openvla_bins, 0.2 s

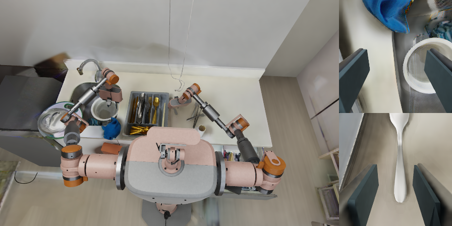R 43 -44 1436, -20 20 96, 96 -18 23, 31. L -383 -50 1353, -9 62 78, -98 -19 4, 51. Camera 1293, 2 -49 -87

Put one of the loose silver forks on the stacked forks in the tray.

130 132 135 136 136 118 97 128 128 128 128 128 128 165
